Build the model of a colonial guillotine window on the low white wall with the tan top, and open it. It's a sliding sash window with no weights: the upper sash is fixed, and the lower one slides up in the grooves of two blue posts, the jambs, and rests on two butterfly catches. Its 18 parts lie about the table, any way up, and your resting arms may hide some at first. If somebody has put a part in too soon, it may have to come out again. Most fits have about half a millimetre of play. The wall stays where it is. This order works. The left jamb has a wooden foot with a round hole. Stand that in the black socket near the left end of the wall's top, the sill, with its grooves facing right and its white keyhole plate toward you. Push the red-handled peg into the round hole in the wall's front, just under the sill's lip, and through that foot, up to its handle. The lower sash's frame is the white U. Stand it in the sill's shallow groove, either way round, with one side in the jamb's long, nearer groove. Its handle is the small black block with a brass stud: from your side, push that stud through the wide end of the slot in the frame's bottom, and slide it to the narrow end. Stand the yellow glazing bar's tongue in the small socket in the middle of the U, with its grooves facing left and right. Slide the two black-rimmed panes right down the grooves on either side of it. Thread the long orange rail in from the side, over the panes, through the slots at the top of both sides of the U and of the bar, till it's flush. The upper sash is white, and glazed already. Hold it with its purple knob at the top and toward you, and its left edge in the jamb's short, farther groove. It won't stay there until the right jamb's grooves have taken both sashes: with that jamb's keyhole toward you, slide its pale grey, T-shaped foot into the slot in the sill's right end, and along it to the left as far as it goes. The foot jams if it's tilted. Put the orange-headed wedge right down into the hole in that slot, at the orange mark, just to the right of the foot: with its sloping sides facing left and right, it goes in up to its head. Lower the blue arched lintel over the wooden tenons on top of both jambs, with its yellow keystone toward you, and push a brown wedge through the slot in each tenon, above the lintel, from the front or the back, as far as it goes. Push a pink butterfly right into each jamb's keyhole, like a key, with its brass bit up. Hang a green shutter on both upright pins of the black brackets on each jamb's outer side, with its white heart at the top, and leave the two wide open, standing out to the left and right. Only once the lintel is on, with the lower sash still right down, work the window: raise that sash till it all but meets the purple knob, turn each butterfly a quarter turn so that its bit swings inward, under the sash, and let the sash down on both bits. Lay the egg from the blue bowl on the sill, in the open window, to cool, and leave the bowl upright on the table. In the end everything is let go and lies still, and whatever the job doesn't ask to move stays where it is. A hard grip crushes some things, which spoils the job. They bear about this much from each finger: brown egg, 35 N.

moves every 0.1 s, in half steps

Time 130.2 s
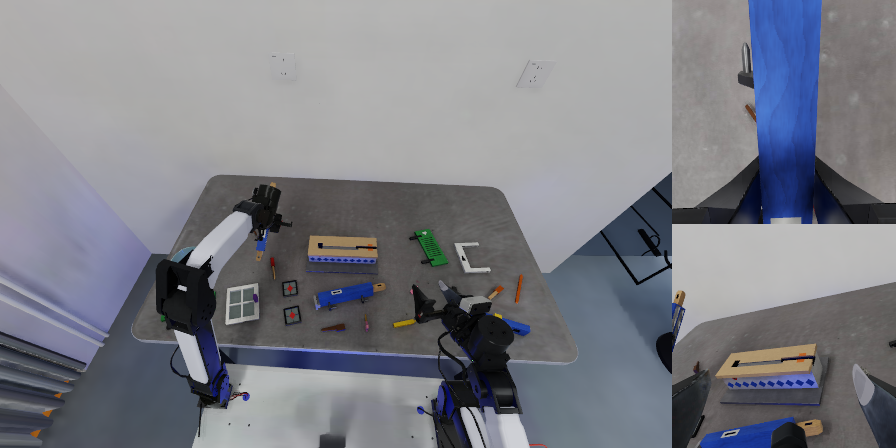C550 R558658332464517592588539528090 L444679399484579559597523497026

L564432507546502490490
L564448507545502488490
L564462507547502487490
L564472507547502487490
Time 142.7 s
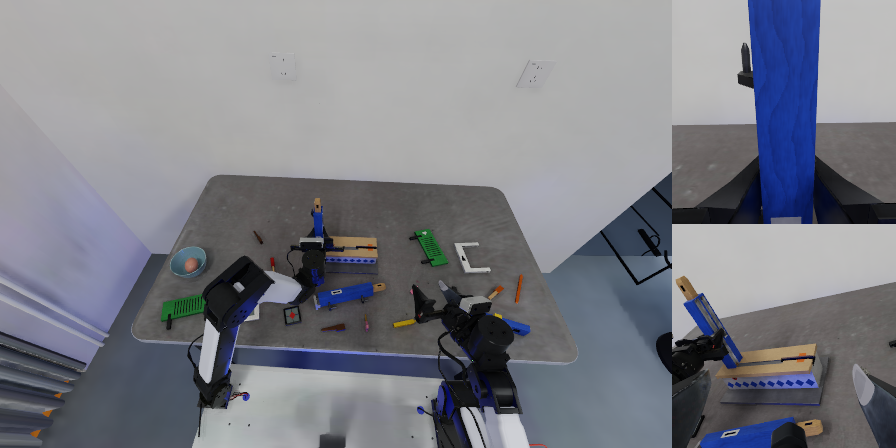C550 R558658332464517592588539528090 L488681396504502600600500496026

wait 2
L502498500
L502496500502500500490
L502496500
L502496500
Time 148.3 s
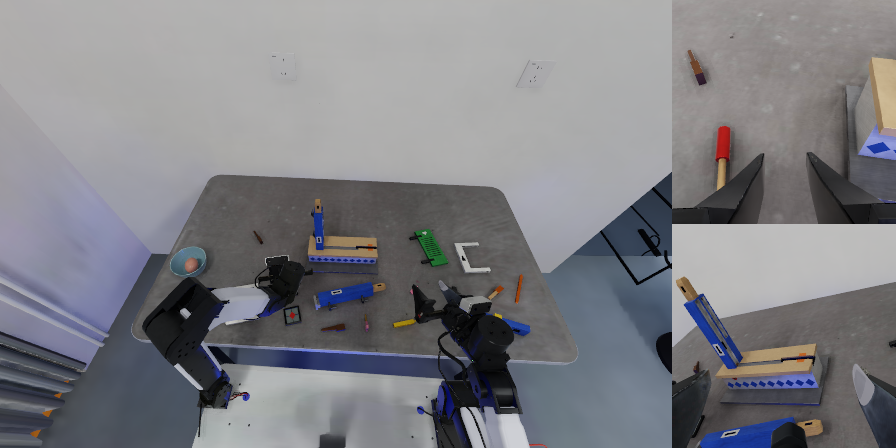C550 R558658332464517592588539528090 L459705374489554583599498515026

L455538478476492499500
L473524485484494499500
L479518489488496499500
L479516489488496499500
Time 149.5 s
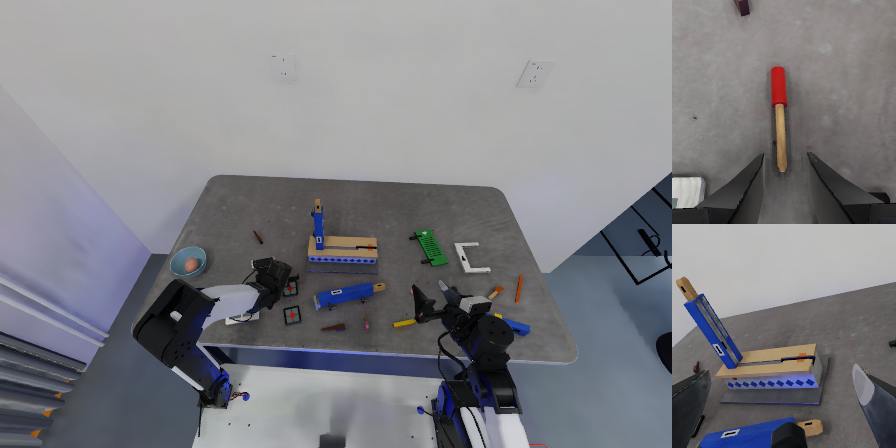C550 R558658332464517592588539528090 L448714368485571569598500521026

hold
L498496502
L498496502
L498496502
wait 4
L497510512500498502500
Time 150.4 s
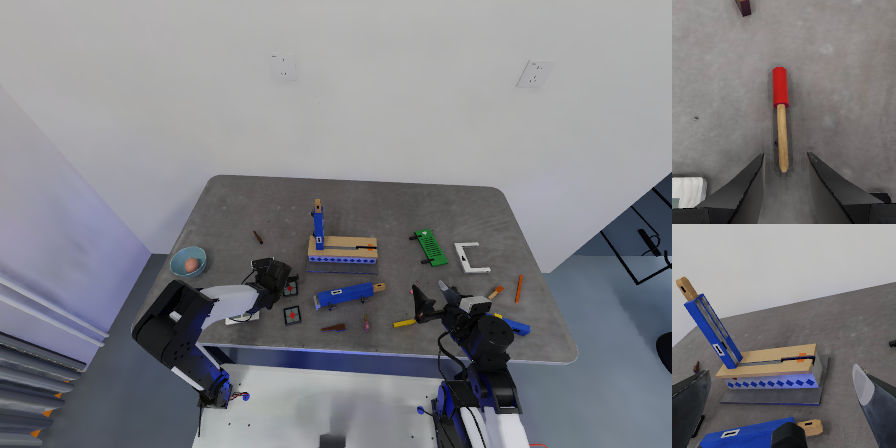C550 R558658332464517592588539528090 L448715369485571569598500522026

L493518520
L495514518
L499510518
L501512518
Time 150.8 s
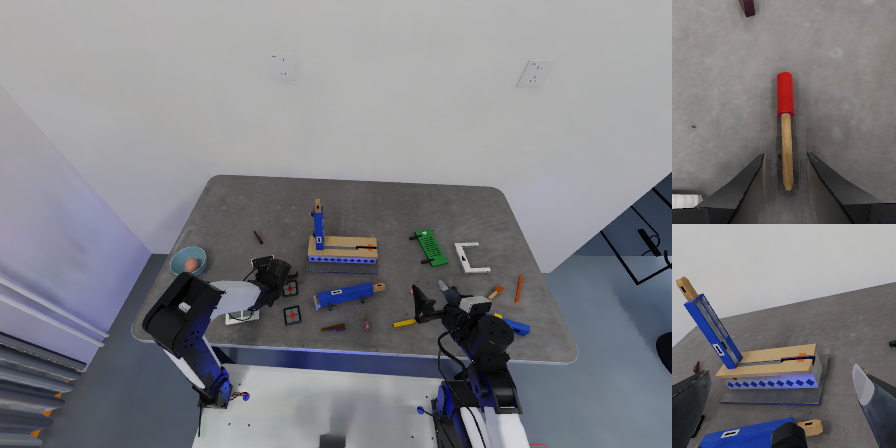C550 R558658332464517592588539528090 L447717372483571569597500524026

L501514514
L501512514
L503508510
L503508510
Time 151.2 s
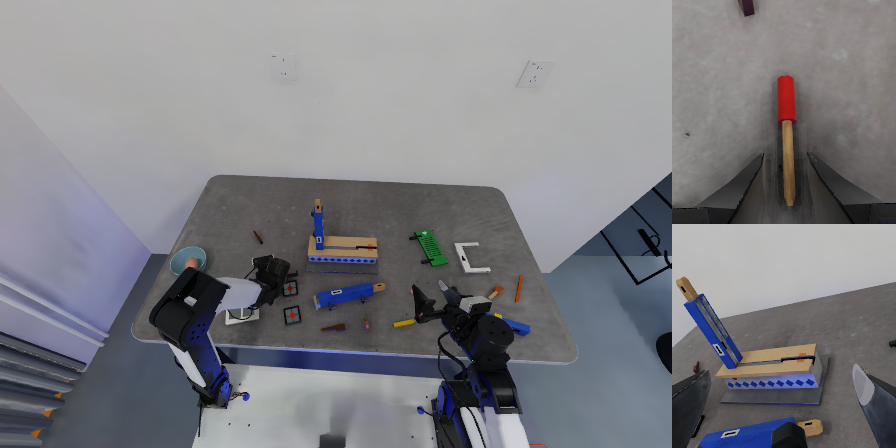C550 R558658332464517592588539528090 L446719374483571569597500524026

L503510510
L501510510
L502506506
L504504504
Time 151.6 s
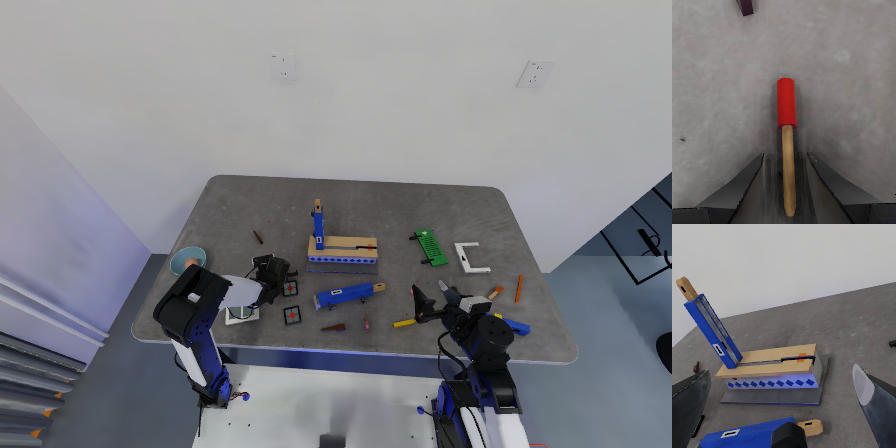C550 R558658332464517592588539528090 L446721375483570569597500524026

L504502502498500500474
L504502502498500500474
L502504500498500500488
L502504498498502500495
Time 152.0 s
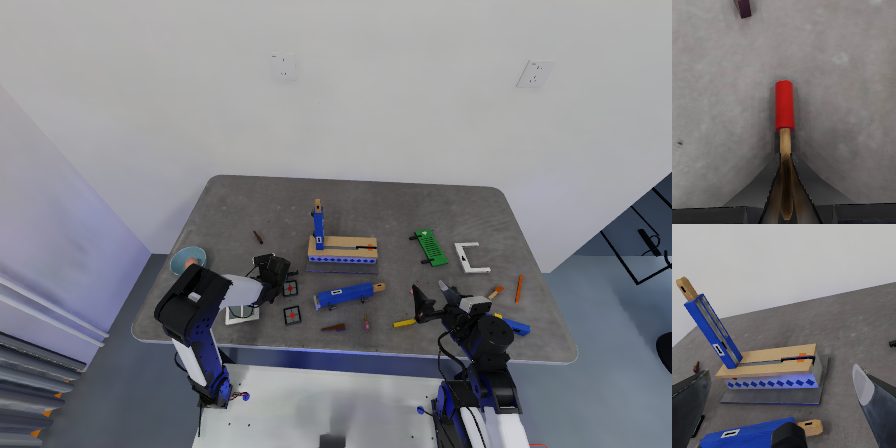C550 R558658332464517592588539528090 L446720376483570569597500524006

L502504498498502500495
L502504498498500500495
L502504498
L502504498
L502504496
L500504496
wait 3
R476502507501488490460 L500480498
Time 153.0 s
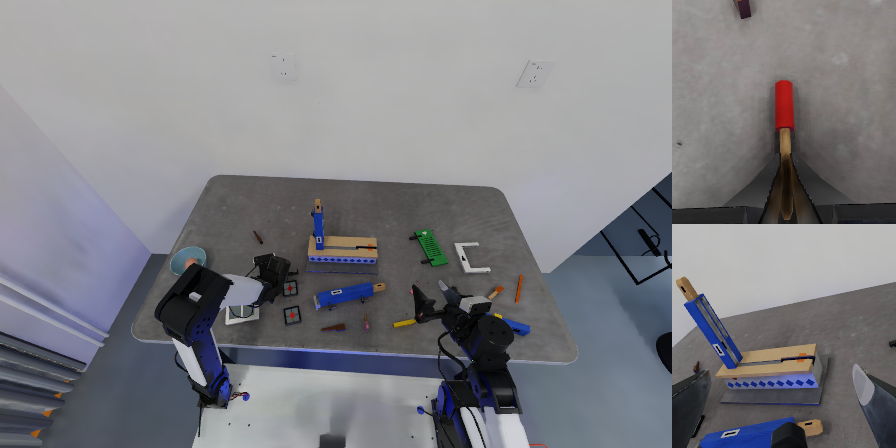C550 R557658332462518591588538529082 L446720376483571568597501524006

R453504515501476478460 L500458498
R441502519502472470460 L506446496506516500495
R441498519506472470475 L512444495512528499495
R443498519508472470488 L518452495514538501495
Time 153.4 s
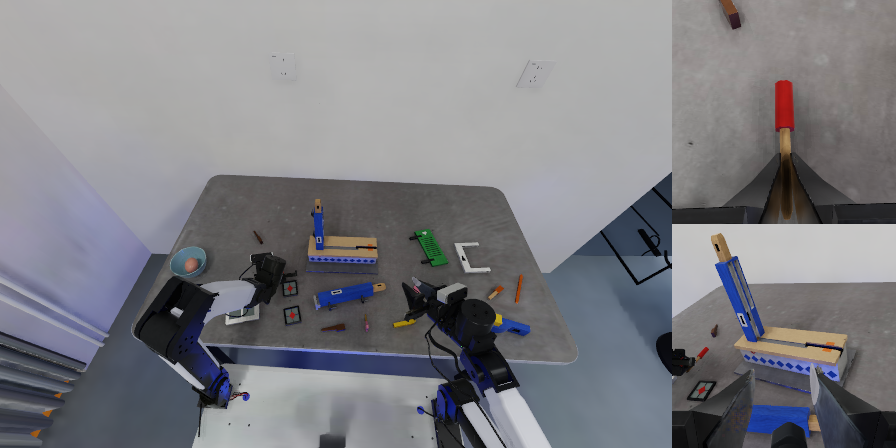C550 R547660335450525583586526544034 L447714373489572569599500515006

R443498519508472470500 L522452497516542503495
R441500519506470470500 L522454497516542503495
R441500519506470470500 L522452499516542503495
R439502517506470470500 L522452497518542503495
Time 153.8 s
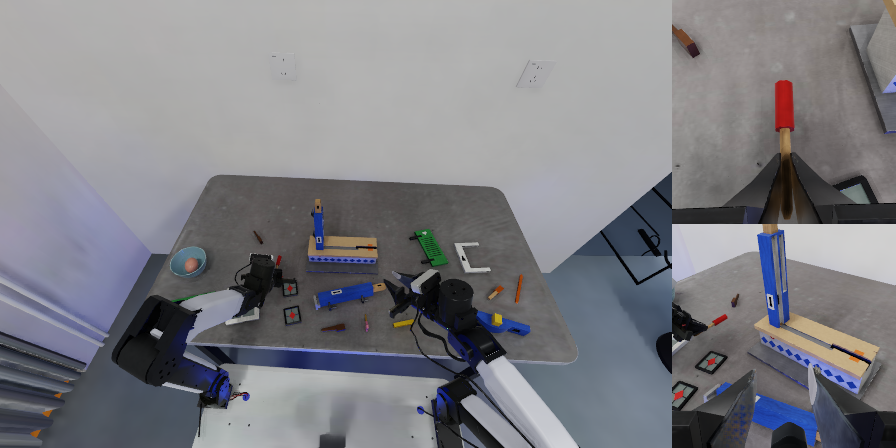C550 R534660339439535571577507563032 L451708369510567573599501485006

R439502515506470470500 L522452497518544503495
R439504517504470470500 L522452495518544503495
R441508517504470470500 L522452495518544503495
R441508515504470470500 L522454491518544503495
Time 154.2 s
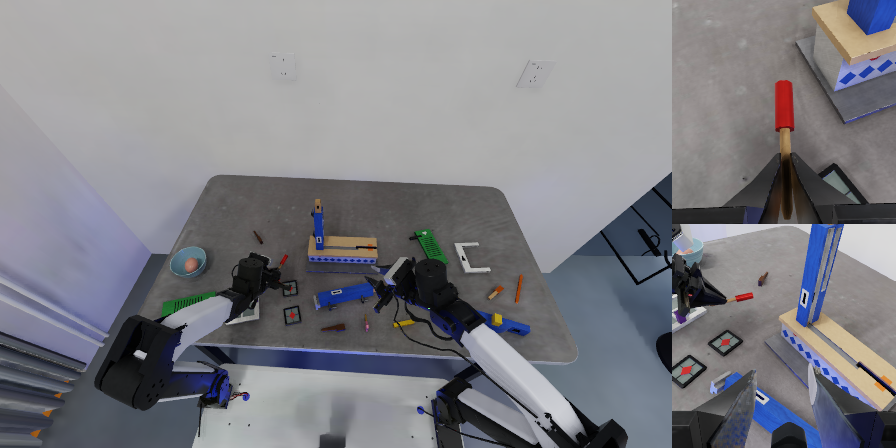C550 R523661342434545560565494576032 L454702367527563573593503463006

R441508515502468470500 L522456491516544503495
R441508515502468470500 L521456489516544503495
R439512515502468470500 L523454489518544503495
R439512511502468470500 L523452489518544503495
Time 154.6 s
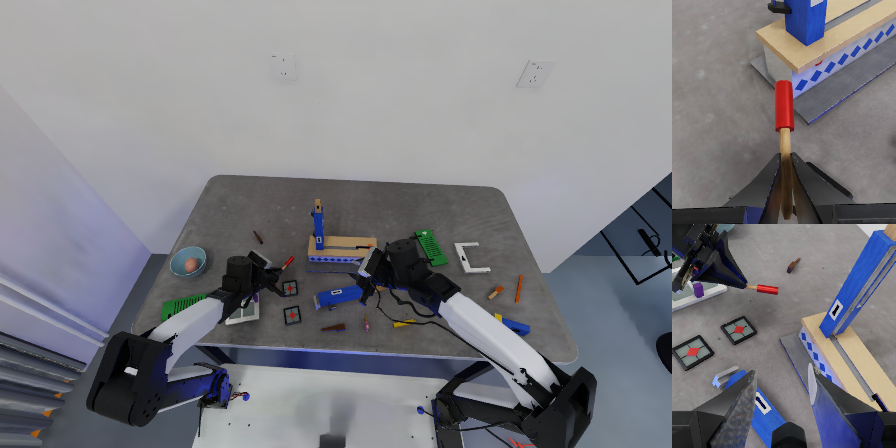C550 R509662346433558546544481588032 L458696363548558566578507437006

R441512511502468470500 L521452489518544503495
R441512513502468468500 L521452489518544503495
R443514515502468468500 L521454487518544503495
R443516513500468468500 L521454485518544503495
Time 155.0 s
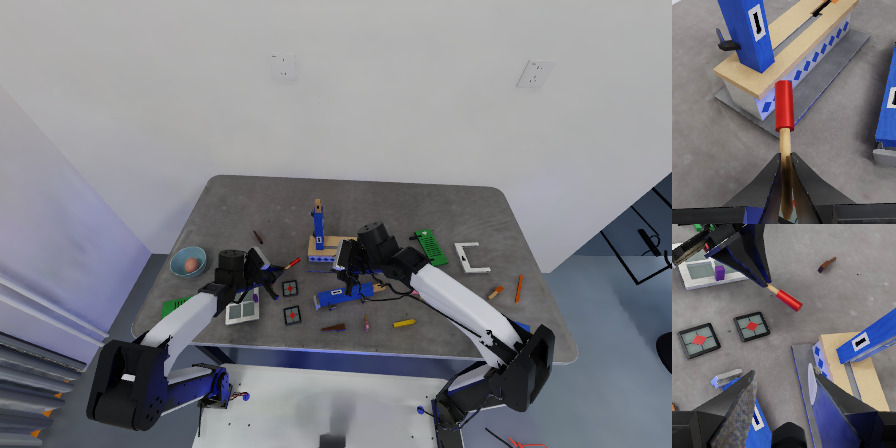C550 R498663349436568535523474594032 L461691360562555556561512421006

R445516513500468468500 L521456483518546503495
R446518509500468468500 L519458485518544503495
R456520506500472470500 L517462485516540501495
R470520502499480478500 L513468489514530501495
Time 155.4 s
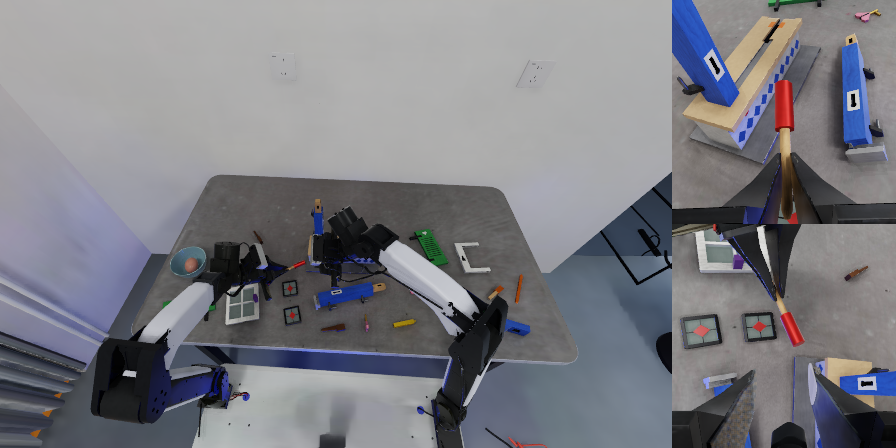C550 R487664353443579524500471596032 L465685357574553542538518409006

R488516499497490486500 L511470489514528501495
R498510498498496494500 L511466489514530501495
R500508498 L511468489514528499495
R500508498 L510472491512524499495
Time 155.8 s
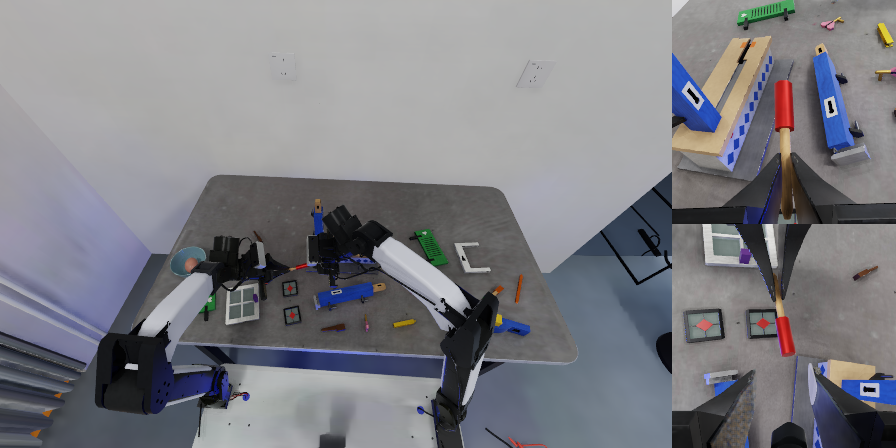C550 R485665353446581521494471595032 L467681354580552529520522405006

R500508498 L508476494512520499495
R500508498 L508476496512518499495
R500506498 L508476496510518499495
R498506498 L508474496510518497495
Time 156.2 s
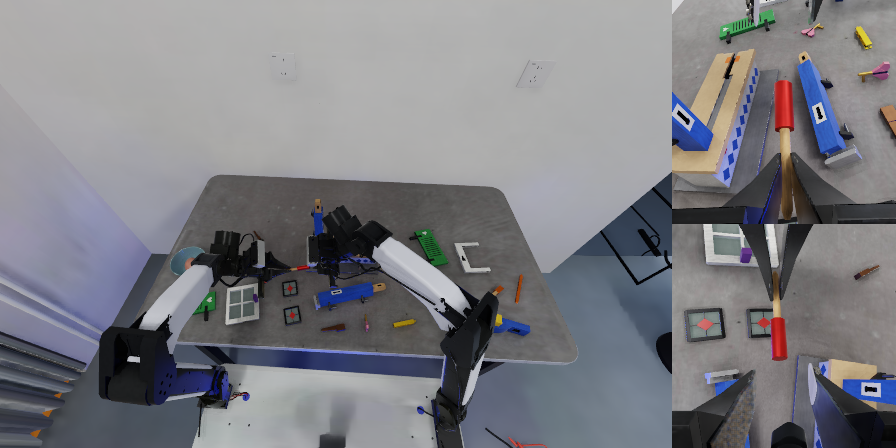C550 R486665352446582521494471596032 L468679353582552523511525404006

R498504500 L506480496508514498495
L502484498508508498495
L500488502508504498495
L500488504506502498495
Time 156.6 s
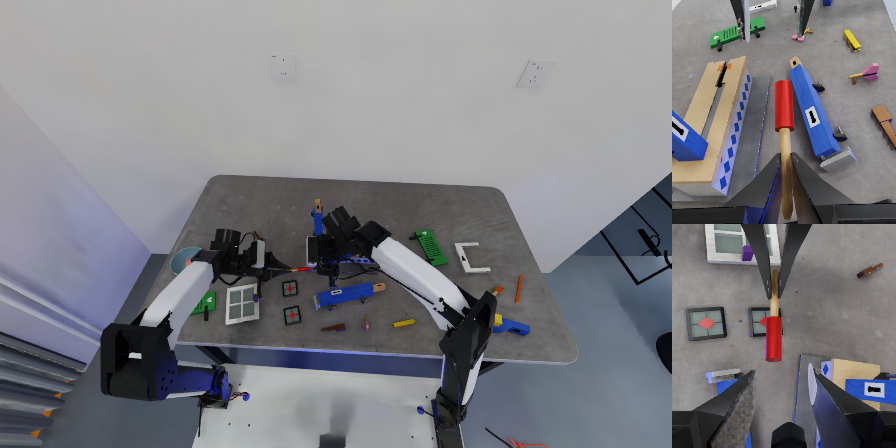C550 R485666352447582521493472596032 L469678352584551519506526404006

L502486506506500498495
L502486506506500498495
L500490504
L500494502
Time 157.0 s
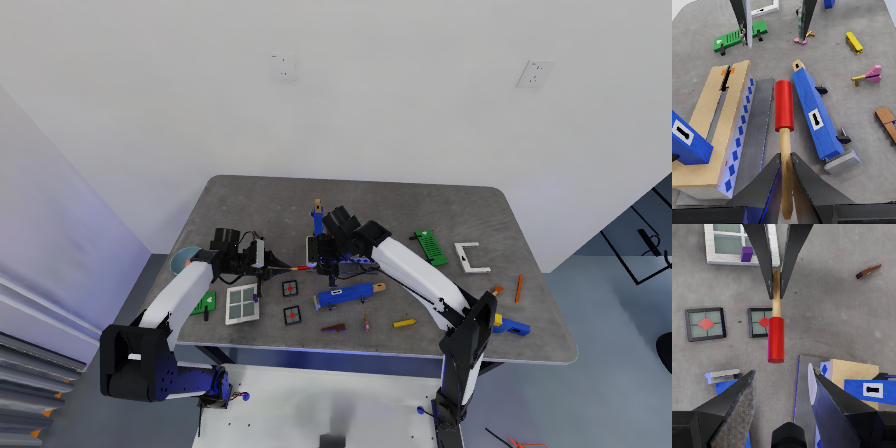C550 R485666352447582521494472596032 L469676353584550520506528404006

hold
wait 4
R490514501
R482524503502500502500
R484522503
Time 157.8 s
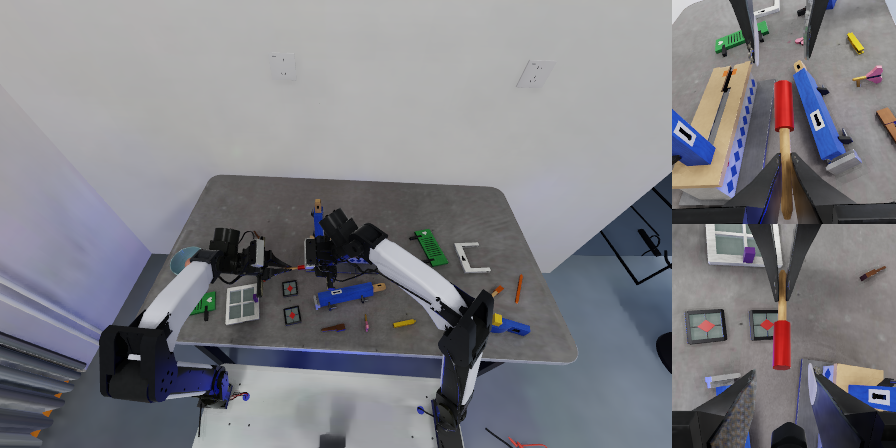C550 R484669352446582520493472596032 L469676353584550520506529404006

R484516505
R484516507
R486520507
R490516507
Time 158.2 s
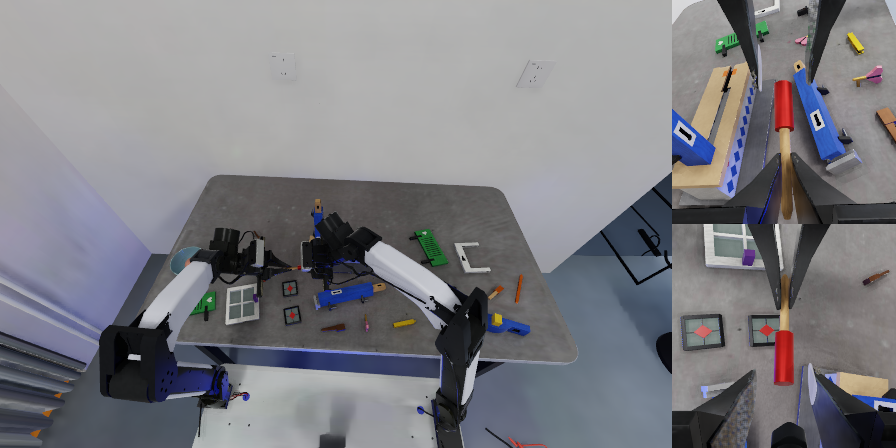C550 R481672353445581520492471595032 L469676353584550520506529404006

R494508506
R494508506
R494512506
R492514506
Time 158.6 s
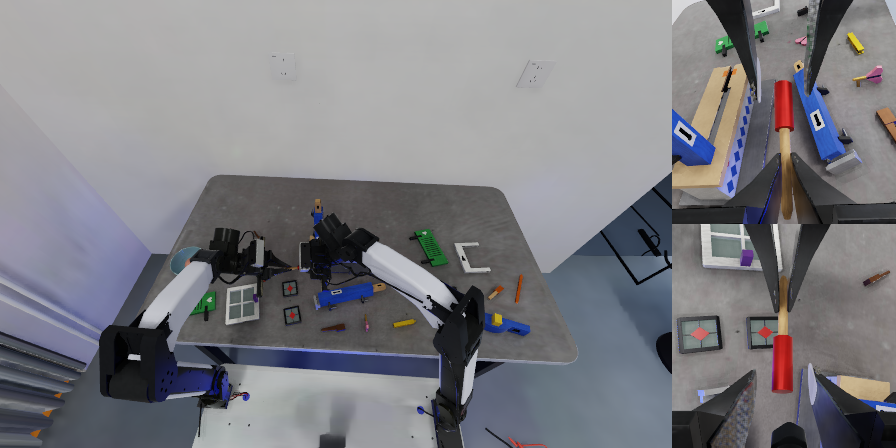C550 R480673353445581520492471595032 L469676353584550520506529404006

R492514504
R494508504
R498504504
R500502504502502500468
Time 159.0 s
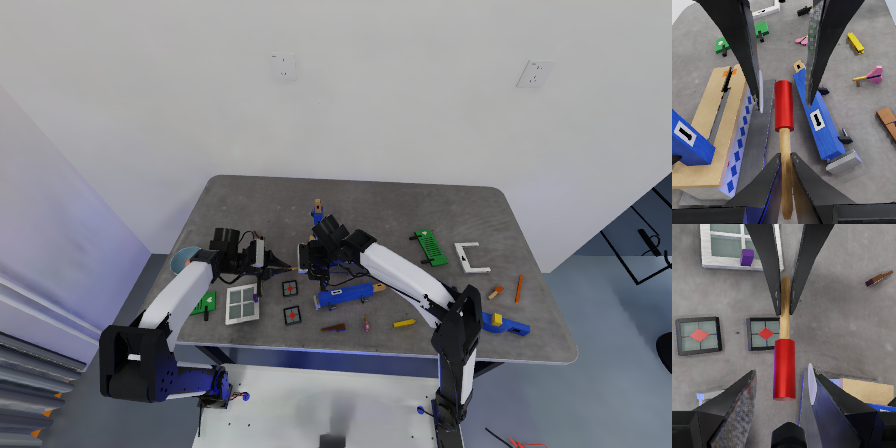C550 R479675354445581520492471595032 L469676353584550520506529404006

R500500504504502500469
R500502504502502500483
R502500502502502500489
R502500502502502500489
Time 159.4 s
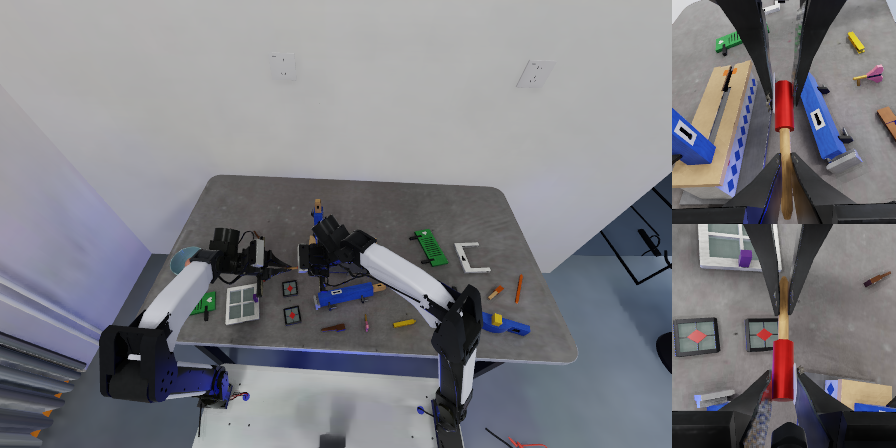C550 R479675354445581521492470595013 L469676353584550520506529404006

R502500502502502498489
hold
hold
hold
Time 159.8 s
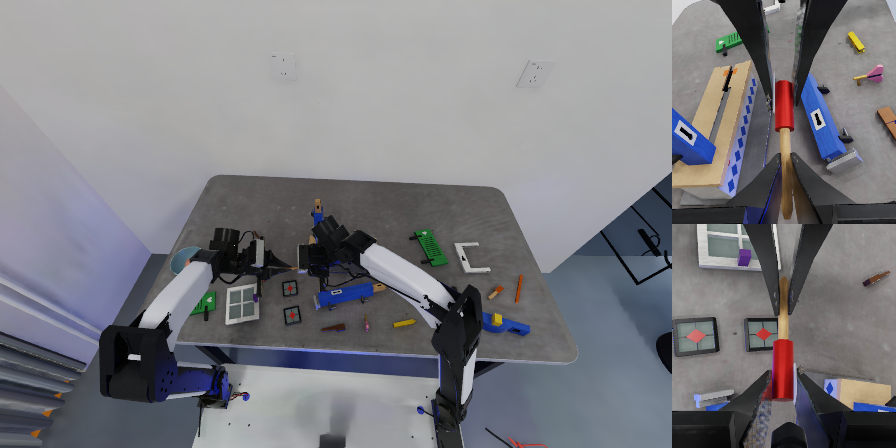C550 R479675354445581521493470595013 L469676353584550520506529404006

hold
L502500500500500500514
L502500500500500500514
L500500500500500500511
R496498498
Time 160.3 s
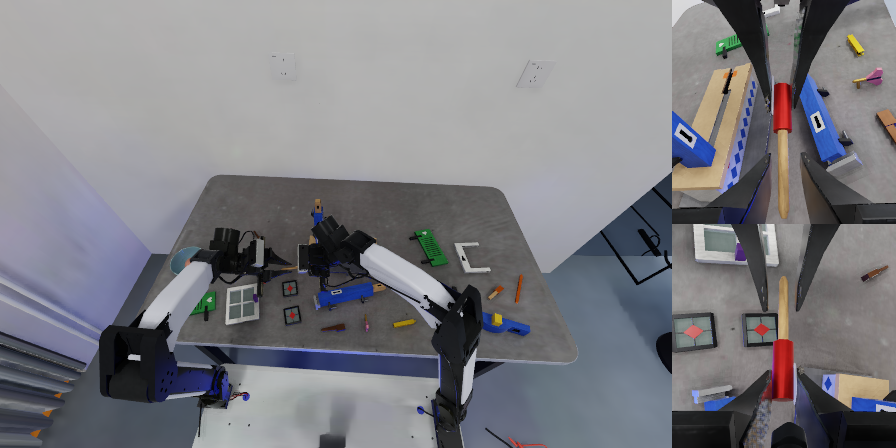C550 R480675354447582523493469595013 L469676353585549520506529404018

R496498498
R496498498
R498500496
L488496497
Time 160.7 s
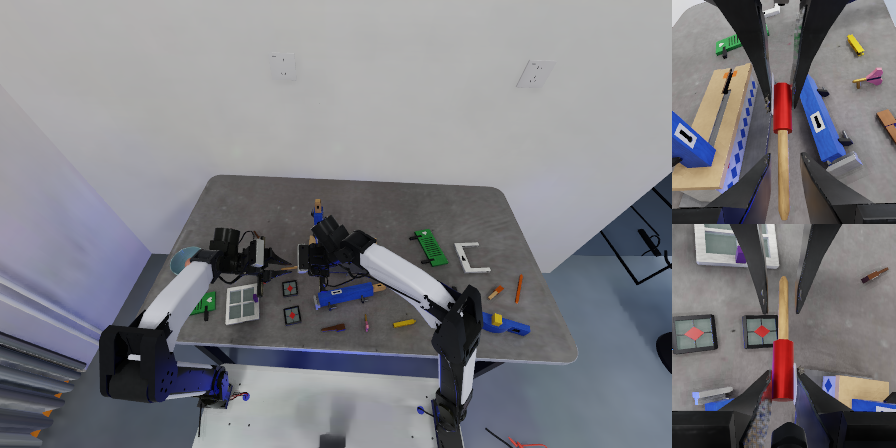C550 R479675354446581522493469595013 L469676353585550520506529404019

L476490495
L472486491
L473484489
R502514504502516502490 L471486488500488492500
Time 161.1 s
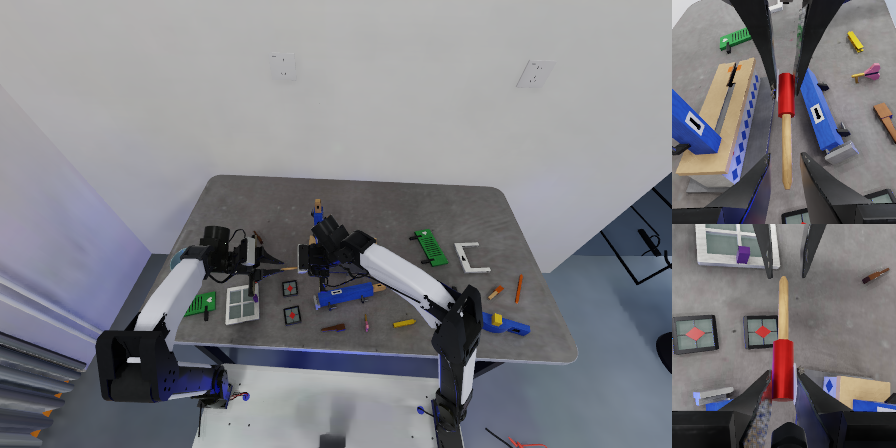C550 R479676354446581522494470595013 L463673352584550522508529405019

R504526508504532504490 L467488488497474486500
R505526514506542506490 L465488490497466482500
R505520520508546508490 L466488492497464480500
R505520520508546508490 L466488494497464478500
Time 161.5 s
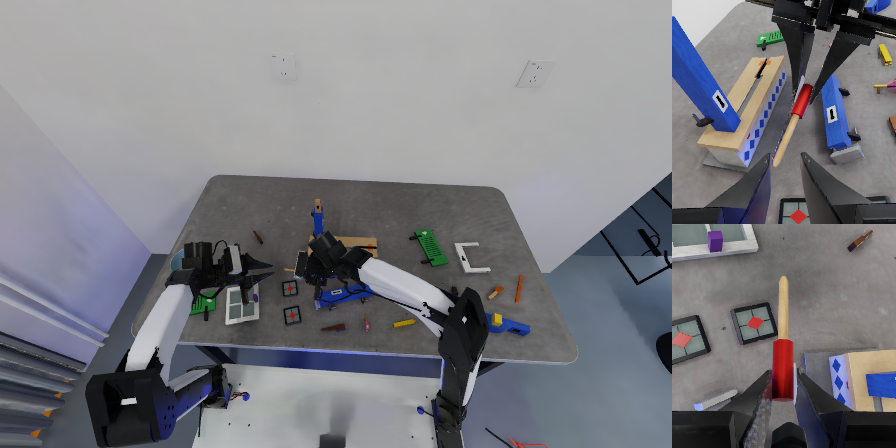C550 R480683354452580536517468593013 L456671349582542540531526409019

R507522520508548506490 L466488494497462478500
R509522520508548506490 L464488494497462480500
R509522520510548505490 L462486494497462480500
R511524519510548505490 L462490494495462480500
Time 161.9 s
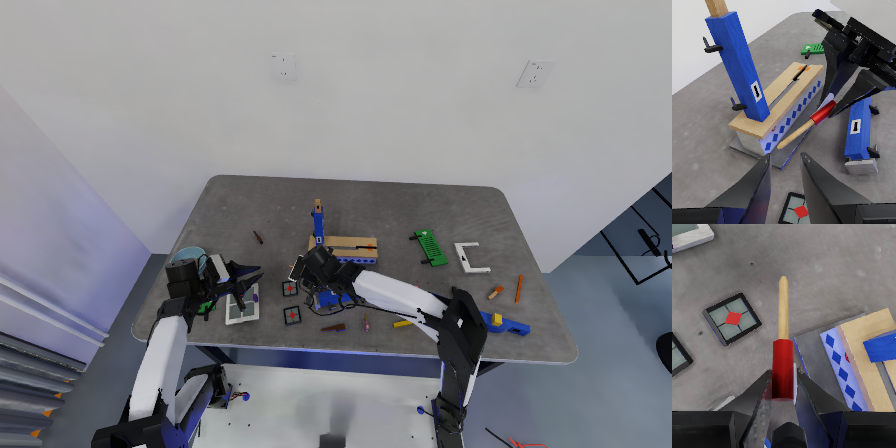C550 R481688356462577551542465584013 L450669347575532558555519419019

R509526518508548506490 L460490494495460480500
R511528517508548506490 L460490494497460480500
R513528517508548506490 L458490496497460480500
R513528517508548506490 L458490494497460480500
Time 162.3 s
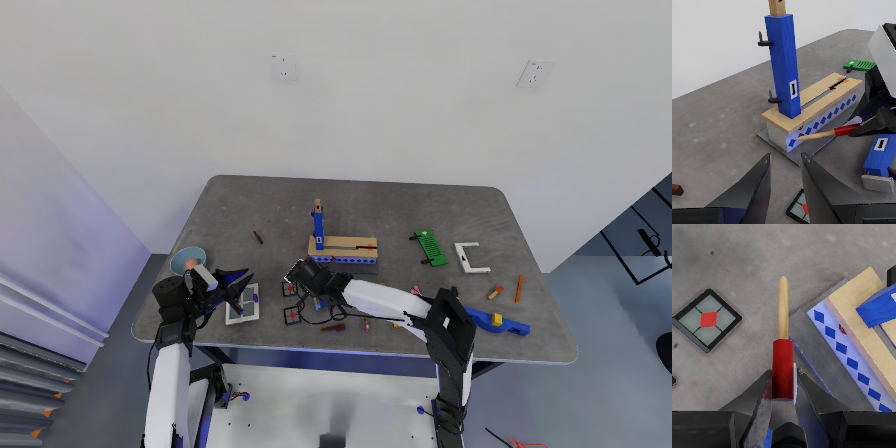C550 R483695357476575562564464568013 L442668345562525575575509435019

R515528515508548506490 L458490494497460482500
R513526515510550505490 L458490494495460482500
R515526515510550503490 L456492492495458480500
R517526515508548504490 L456494492495458480500
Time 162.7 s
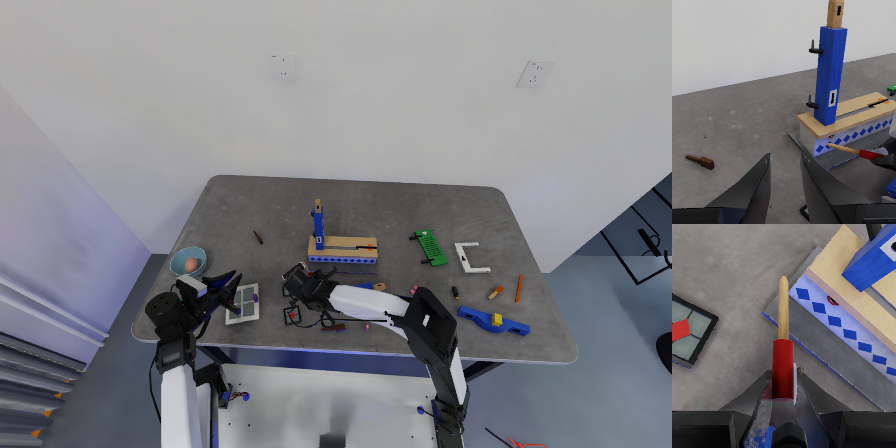C550 R484701359493572569581464546013 L435666343544520587589499455019

R519526513508548504490 L455494490497458480500
R519526513510548503490 L453494490497458480500
R519528511510548501490 L453494490497458478500
R521528511510548501490 L453494490497458478500
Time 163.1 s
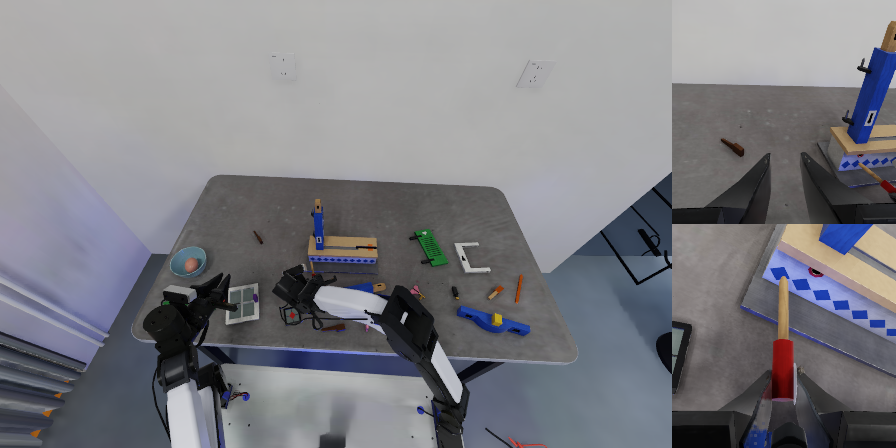C550 R485707360508570571591466523013 L429665341527518595596487475019

R521524509508544500490 L455494490497460480500
R518512507508530498490 L468496494497472488500
R516504507508520498490 L474494493499478490500
R513500511508514498490 L476494493500478492500
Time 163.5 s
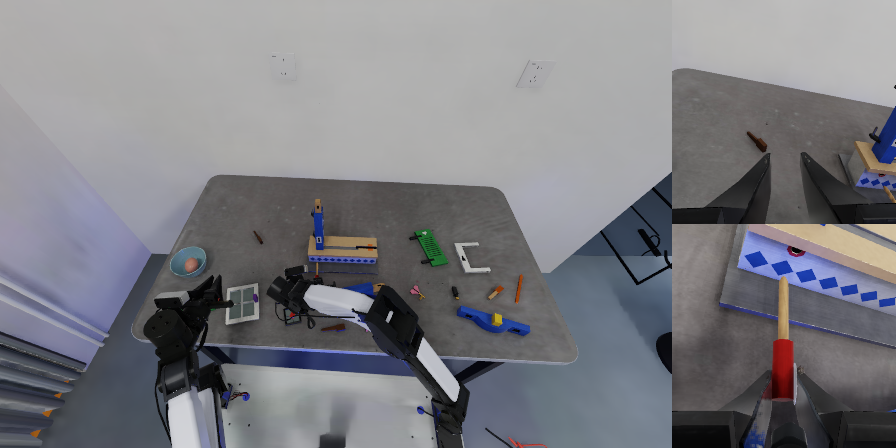C550 R486711361521569569594467503013 L423664340510518598597476495019

R511500513506510496490 L478492493502478492500
R513500513506510494490 L478492493502480494500
R515498511506508494490 L482494495502486496500
R513496513506504494490 L488494497502492498500
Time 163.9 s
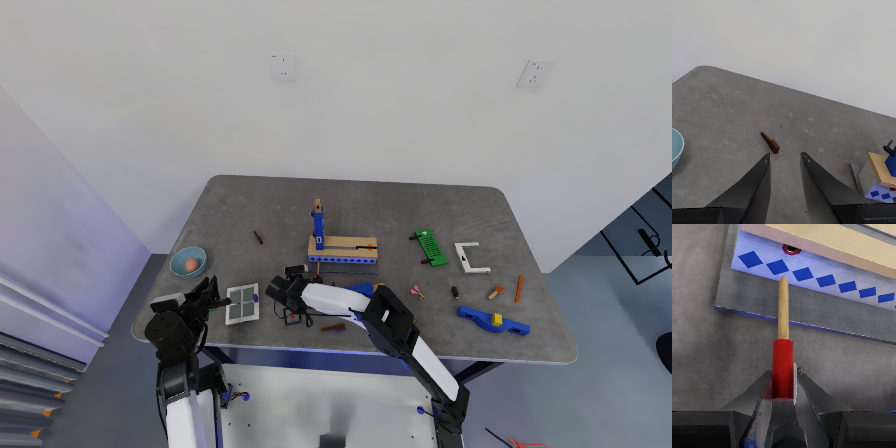C550 R486712362524569569595467499013 L420664339502519598596473503019

R511494519506502496490 L492494498
R511494523506502496490 L496494498
R509494518506502494490 L496494498
R507494510504502494490 L496494500
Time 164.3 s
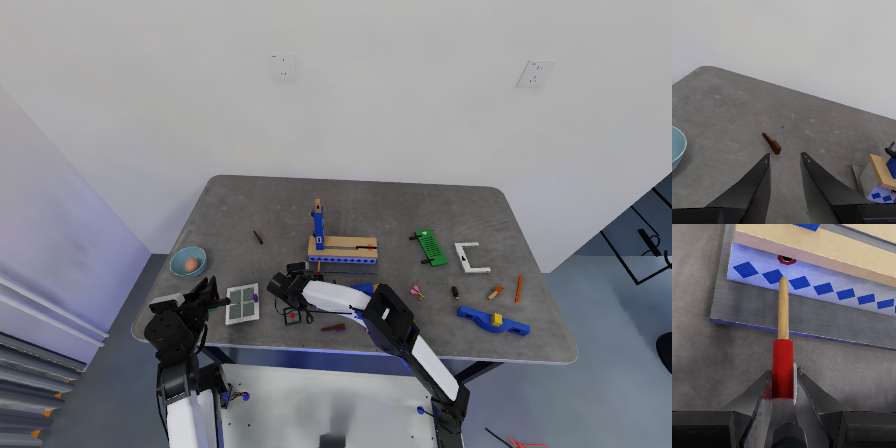C550 R487711364524568569595469498013 L420664338501518598596472505019

R508496506504500494490 L496496500
R510496505504500494490 L498496500
R508496506504500494490
R508492506504502494490
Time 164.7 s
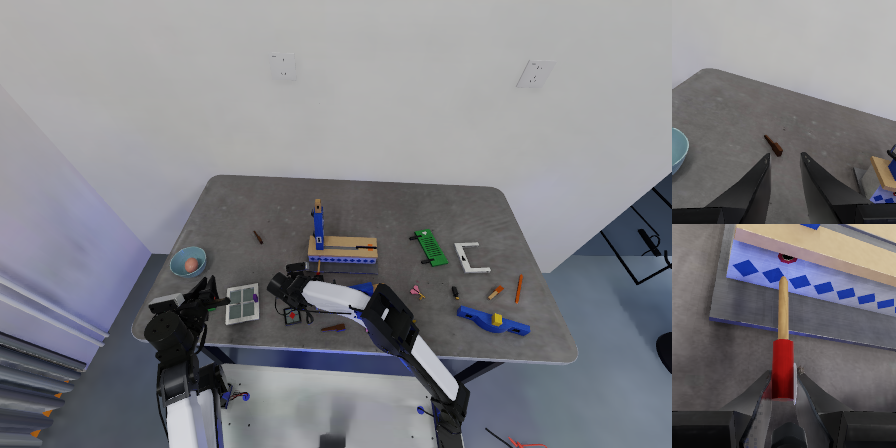C550 R487712364525568569595468498013 L419663338500518598596472505019

R508494506504502496490
R506498504
R504502502
hold
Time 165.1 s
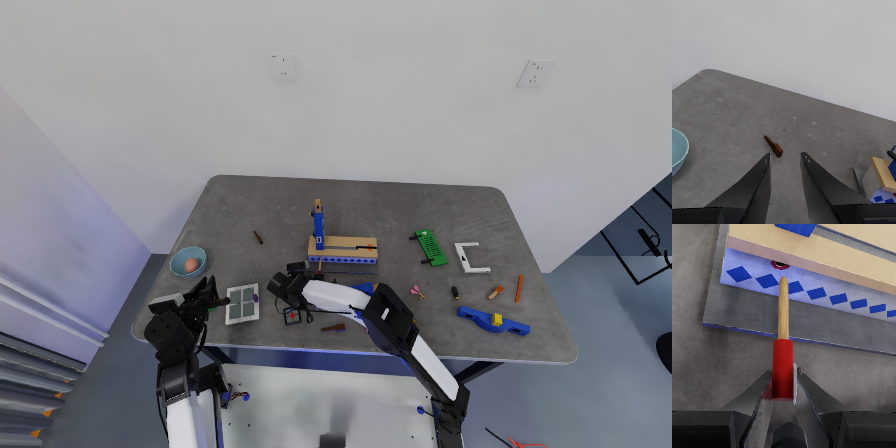C550 R488711365526567570594466497013 L419663339500518598596473505019

hold
hold
R496496502
R494492504498500500490
R496492504
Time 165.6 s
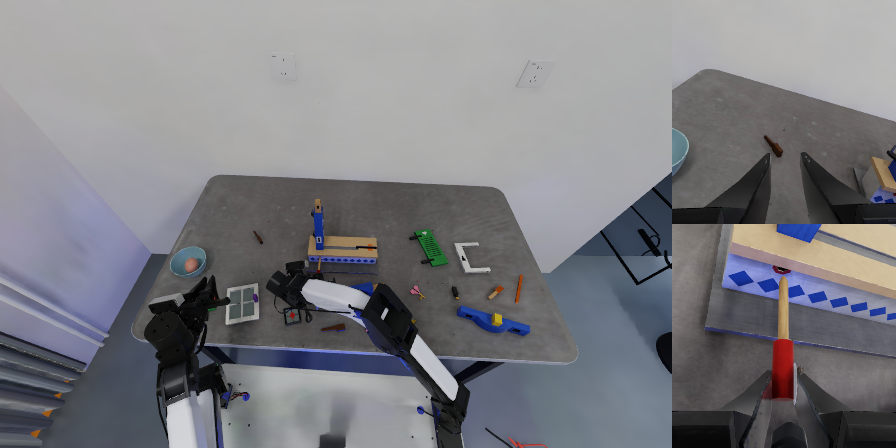C550 R487710366527566570594466497013 L419663339500518598596472505019

hold
hold
hold
hold
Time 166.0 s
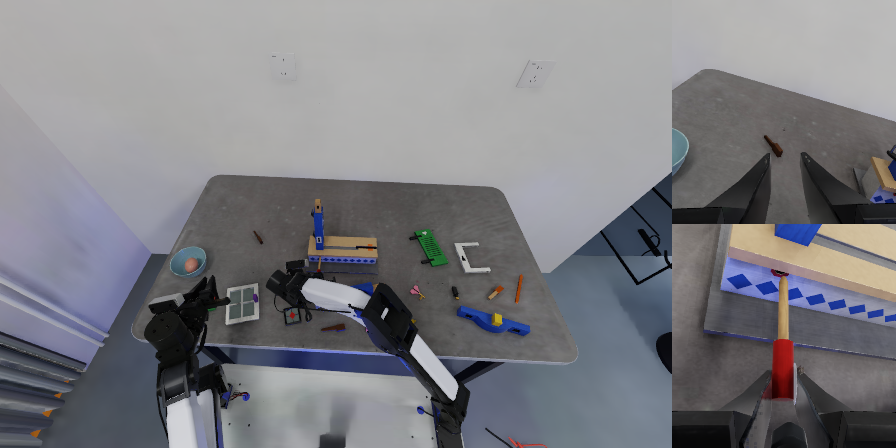C550 R487710366527567570594466497013 L419663339500518598596472505019

hold
hold
hold
R498502500502498500490
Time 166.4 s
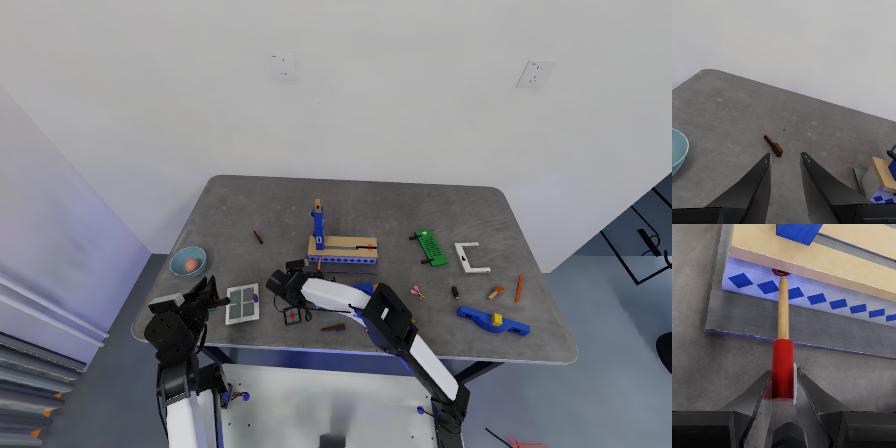C550 R487710366527567569594466497013 L419663339500518598596472505019

R498504504
R498502504
hold
R502498506
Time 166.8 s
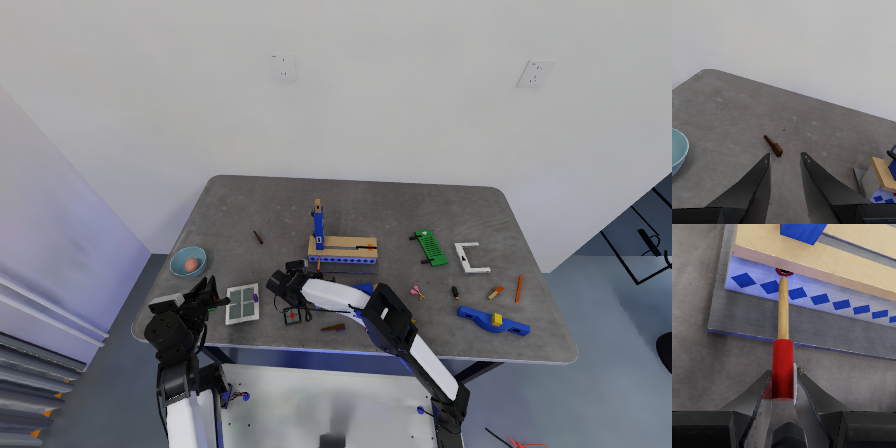C550 R487710366526567570594466498013 L419663339500518598596472505019

R503498510
R501498514
R501498516
R501500516
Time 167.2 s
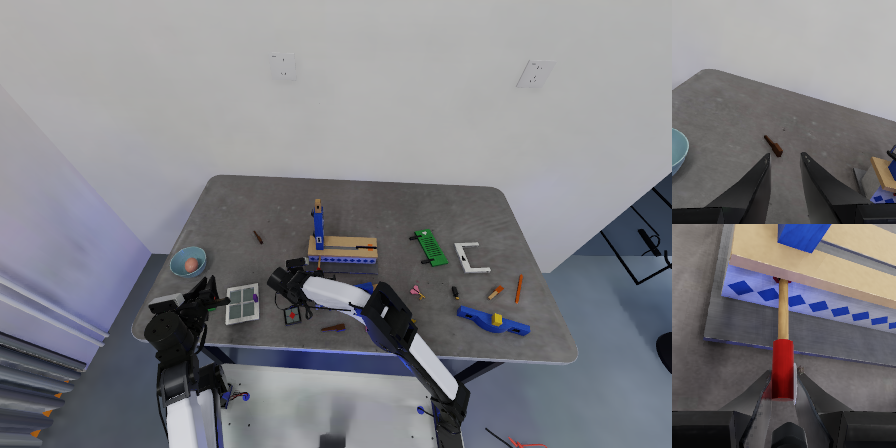C550 R487710368526567570594466498013 L419663339500518598596472505019

R501500516
R499500510
R500500506
hold
